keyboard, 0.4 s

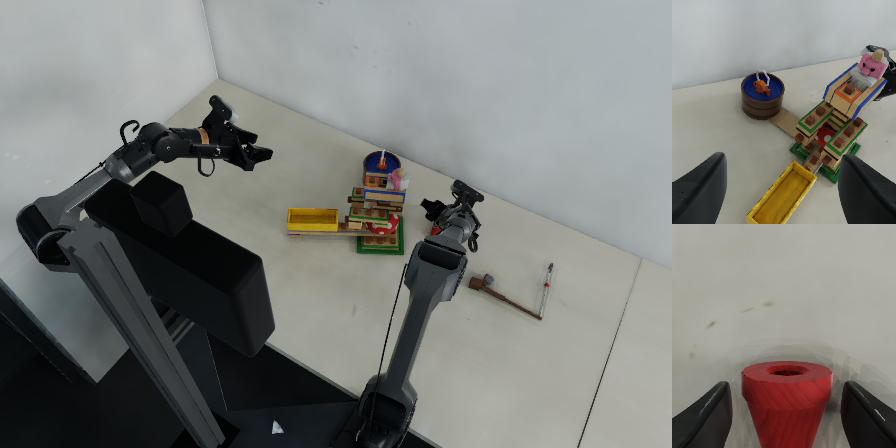R 275 1145 893, -2 79 62, 82 37 -44, 57. L -169 828 845, 73 51 46, 57 -8 -82, 58. Camera 1176, -1 79 61, 100 1 0

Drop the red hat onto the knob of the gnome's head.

R> f1 w1 x57
